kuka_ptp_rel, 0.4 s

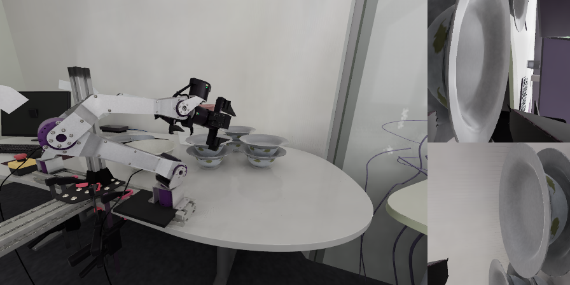R joints -25 31 25 -13 1 90, 242 -405 231, 85 -40 -35, -32 14 -94, 89. L joints -25 145 132 -50 67 -29, 428 -90 179, -22 -91 -35, -7 -34 94, 39. Camera -372 -583 348, 90 36 -27, 37 -93 0

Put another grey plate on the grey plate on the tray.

L: PTP_REL {A1 -0.45, A2 2.70, A3 4.77, A4 -2.90, A5 0.62, A6 0.77}
L: GRIP(40.1)
